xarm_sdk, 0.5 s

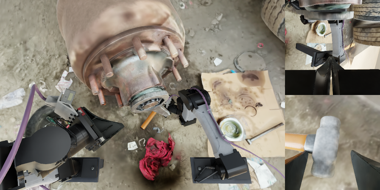R 356 -98 34, 44 79 -43, 87 -49 -2, 76. L 134 56 646, 62 -54 -57, 21 -58 78, 0. Camera 68 -42 1060, 34 7 -94, 0 -100 -7
right.set_servo_cartesian([356.3, -97.8, 33.9, -176.7, -64.6, 57.4])
right.set_gripper_position(740)
left.set_servo_cartesian([133.5, 56.0, 646.3, 126.0, -14.1, 38.5])
left.set_gripper_position(0)

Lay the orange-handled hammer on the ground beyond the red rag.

right.set_servo_cartesian([351.0, -121.1, 68.8, -175.0, -63.6, 53.8])
right.set_gripper_position(752)
left.set_servo_cartesian([133.5, 56.0, 646.1, 126.1, -14.2, 38.4])
